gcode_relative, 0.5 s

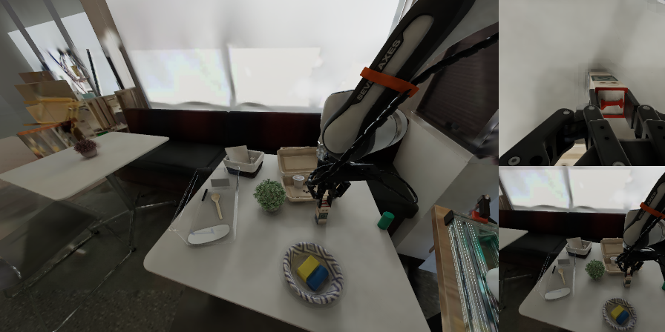R 406 -38 91, -9 11 -99, 76 65 1, 28. Camera 334 401 518, 56 -62 -56, -77 -63 -7

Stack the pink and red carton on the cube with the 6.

G91 G1 X-0.5 Y0.5 Z-0.5 A0.0 B-0.1 C0.1 S56.1
